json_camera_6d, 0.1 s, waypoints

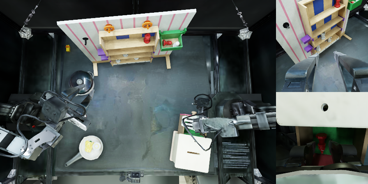R 284 157 783, 22 16 96, -96 -14 24, 29. L -162 -7 519, 49 -72 49, 84 54 -4, 26. Camera 855, 1 -11 -99
{"right": {"position": [0.284, 0.157, 0.783], "rotation": [-0.171, 0.977, -0.124, -0.961, -0.138, 0.240], "gripper": 0.029}, "left": {"position": [-0.162, -0.007, 0.519], "rotation": [0.235, -0.428, -0.873, 0.841, 0.540, -0.039], "gripper": 0.026}}

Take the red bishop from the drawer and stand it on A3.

{"right": {"position": [0.286, 0.159, 0.790], "rotation": [-0.166, 0.978, -0.126, -0.961, -0.131, 0.245], "gripper": 0.028}, "left": {"position": [-0.161, -0.007, 0.519], "rotation": [0.238, -0.422, -0.875, 0.845, 0.534, -0.027], "gripper": 0.025}}
